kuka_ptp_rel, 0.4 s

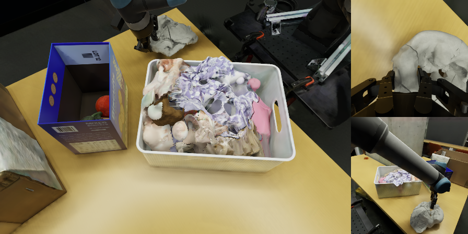R joints -220 -48 84 -116 -107 30, 544 -378 66, -32 -12 -94, -87 -35 35, 35. Camera 893 143 686, -30 -34 -89, -74 67 -1

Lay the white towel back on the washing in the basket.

GRIP(0.0)
